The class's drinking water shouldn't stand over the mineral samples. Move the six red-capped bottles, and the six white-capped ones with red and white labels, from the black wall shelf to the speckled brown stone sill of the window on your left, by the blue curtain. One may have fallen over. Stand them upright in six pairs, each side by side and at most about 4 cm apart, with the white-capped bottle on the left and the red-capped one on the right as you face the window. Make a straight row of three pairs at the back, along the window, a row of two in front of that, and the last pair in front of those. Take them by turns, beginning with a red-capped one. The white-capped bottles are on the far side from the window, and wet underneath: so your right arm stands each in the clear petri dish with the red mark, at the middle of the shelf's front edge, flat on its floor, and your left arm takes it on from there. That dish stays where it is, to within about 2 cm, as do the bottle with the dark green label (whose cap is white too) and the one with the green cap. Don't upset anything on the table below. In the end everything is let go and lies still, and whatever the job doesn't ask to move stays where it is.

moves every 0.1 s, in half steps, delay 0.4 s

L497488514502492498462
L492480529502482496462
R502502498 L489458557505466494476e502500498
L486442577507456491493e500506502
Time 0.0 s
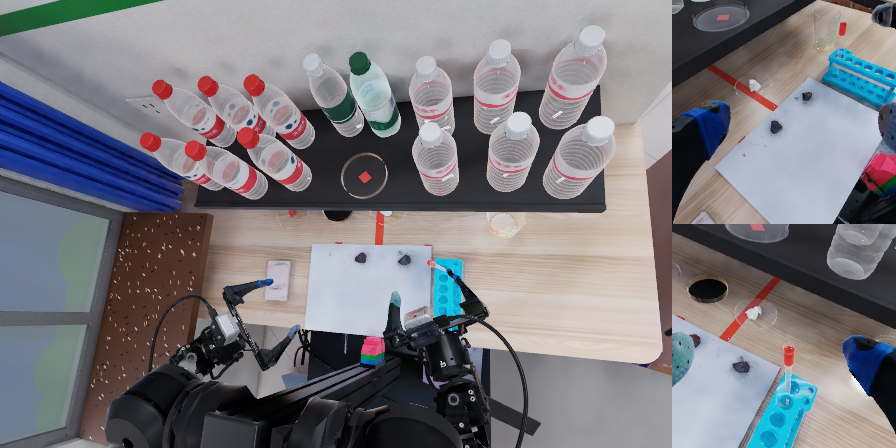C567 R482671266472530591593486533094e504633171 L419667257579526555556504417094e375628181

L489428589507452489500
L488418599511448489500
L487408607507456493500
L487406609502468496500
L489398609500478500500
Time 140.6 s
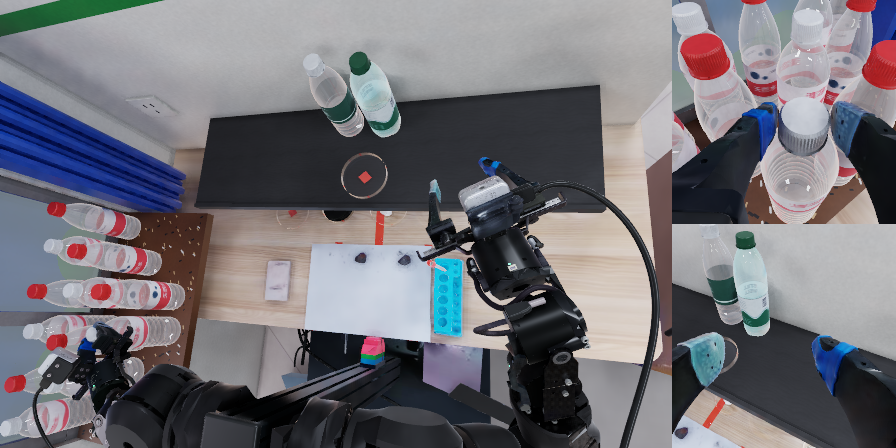C567 R501619296467524591594501534055e520646211 L324645244427524564566500575042e402635175

L521490514496502496500
L518504543498504496500
L527510582502508500500
L535508607506510503500
L556508620510516503500
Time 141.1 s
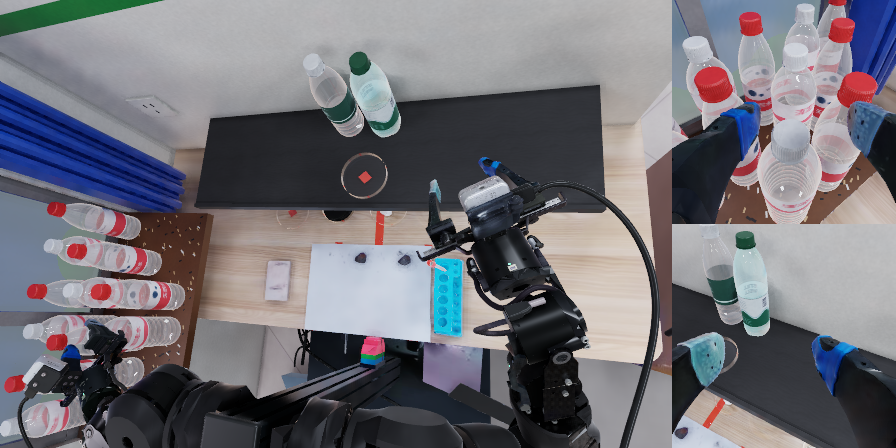C567 R501619296467524591594501534055e520646211 L329637243428521566567500574056e402630172

L568504617510516503500e442544555
L583502609508520503500e453542558
L593500605506524503500
L598500594504530498500
L606498589500536496500
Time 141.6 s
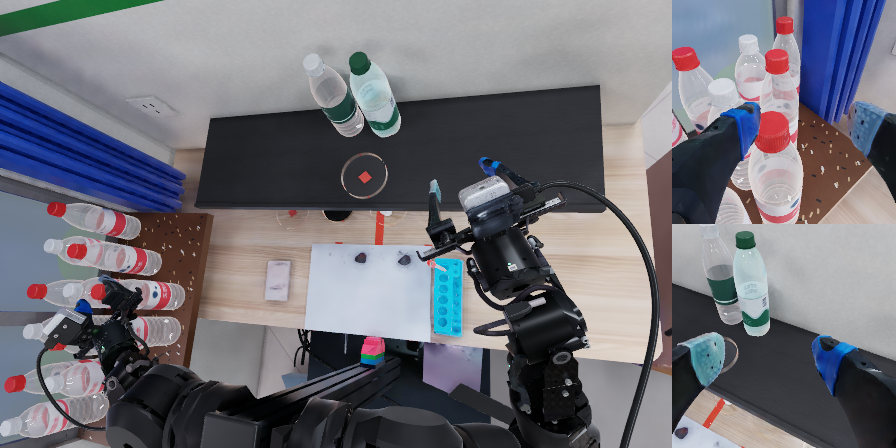C567 R501619296467524591594501534055e520646211 L337634266432512573573501568056e391638179

L607498579494544495500e485532561
L607498575489552493500e487526561
L596498564489552493500
L593502558486556495500
L583508553482554498500
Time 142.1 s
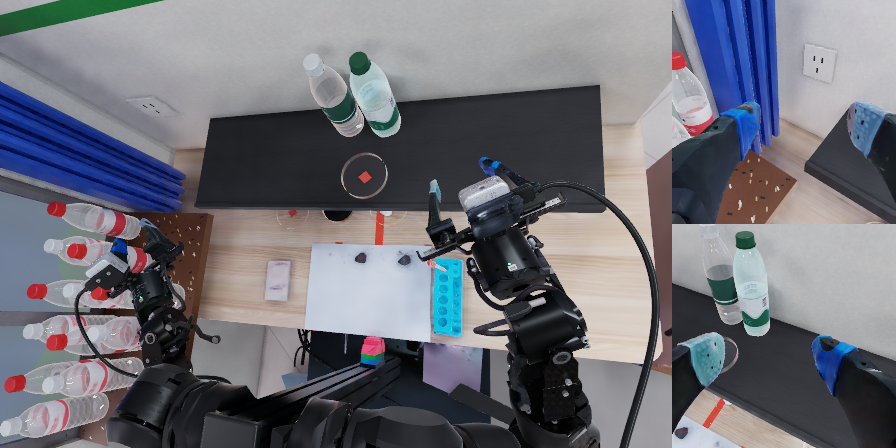C567 R501619296467524591594501534055e520646211 L361630291454503589589501546056e379645194

L579506552480552500500
L581508551480552502500
L583508551480552504500
L583512551480546504500
L581510551482540505500
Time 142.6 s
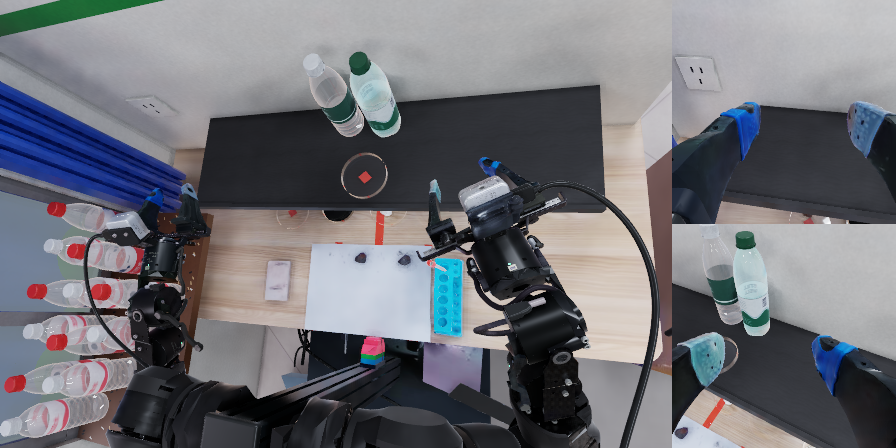C567 R501619296467524591594501534055e520646211 L386627306502511599600500498056e372646210

L564514541486528505500
L543512531490516503500
L521514514490506501500
L510516503492502501500
L504516500492500503500
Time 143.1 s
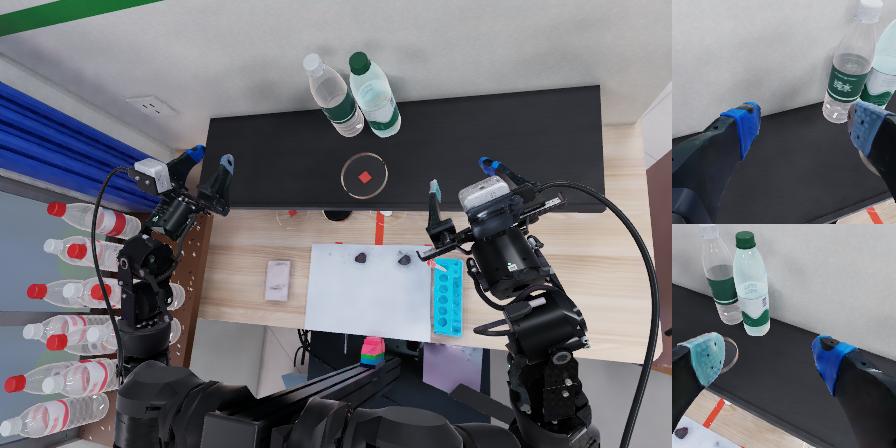C567 R501619296467524591594501534055e520646211 L407625319542521588590501457056e365640230

L504518500492500501500
L502516500494500501500
L502516500494500501500
L502512500
L500510500
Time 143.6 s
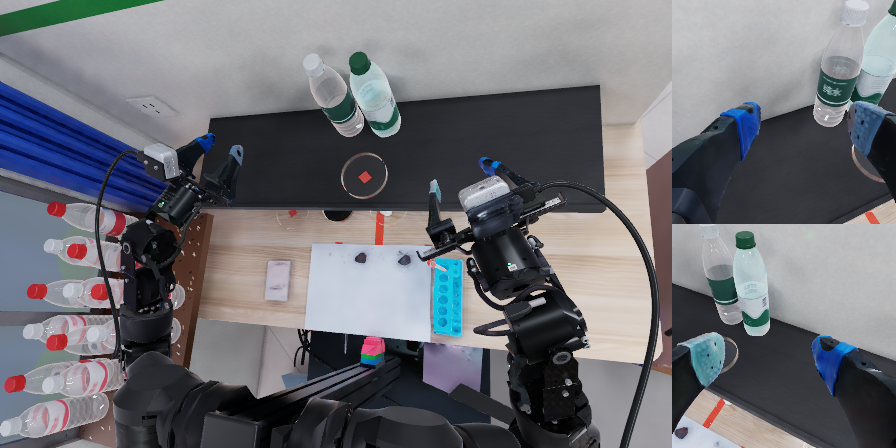C567 R501619296467524591594501534055e520646211 L411625321546523586588501453056e366639235

L500504502
L500502502
hold
hold
hold
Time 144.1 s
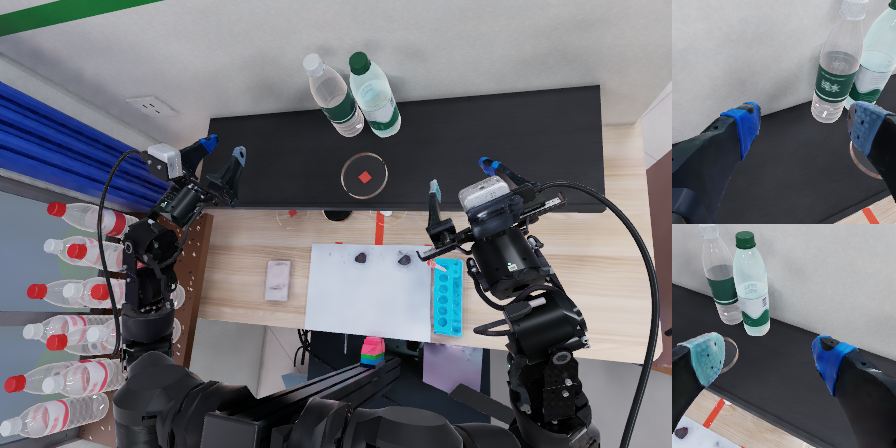C567 R501619296467524591594501534055e520646211 L411627321546525585588500452056e366639235

hold
hold
hold
hold
hold
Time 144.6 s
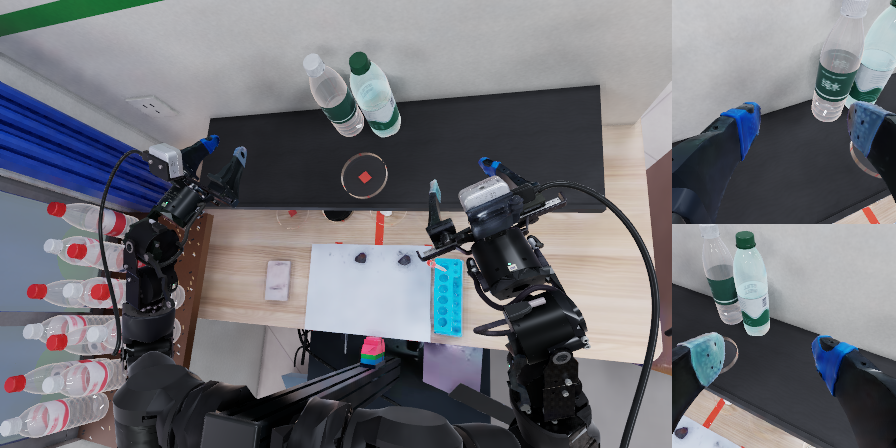C567 R501619296467524591594501534055e520646211 L411627321546525585588500452056e366640235

hold
hold
hold
hold
hold
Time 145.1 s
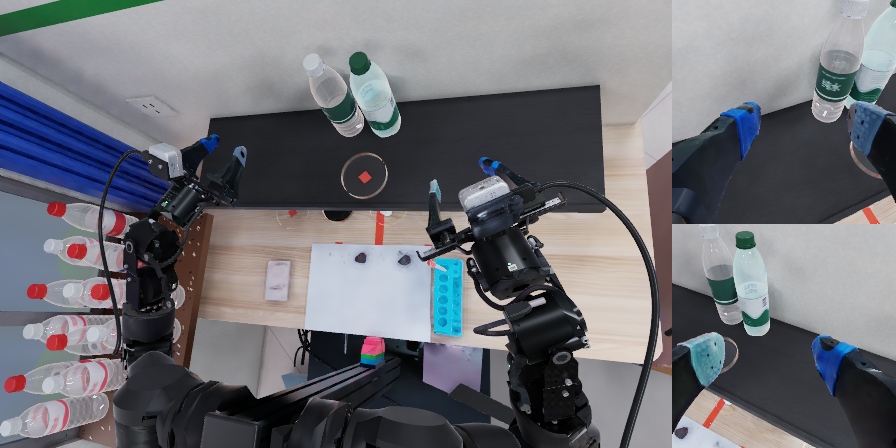C567 R501619296467524591594501534055e520646211 L411627321546525585588500452056e366640235

done
